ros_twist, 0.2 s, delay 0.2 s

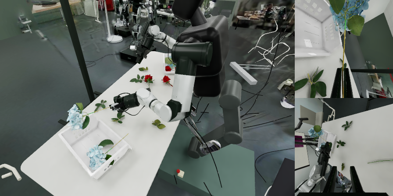R 413 -13 343, 13 63 -77, 16 -78 -61, 31. L 412 331 175, 84 38 -39, 51 -30 80, 3. Camera -157 845 880, 38 -65 -66, -87 -50 -1

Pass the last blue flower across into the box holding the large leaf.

right_twist: {linear: {x: 0.000, y: 0.000, z: 0.000}, angular: {x: 0.00, y: 0.00, z: 0.00}}
right_gripper: {position: 0.032}
left_twist: {linear: {x: 0.005, y: -0.003, z: 0.002}, angular: {x: 0.02, y: 0.00, z: 0.00}}
left_gripper: {position: 0.000}
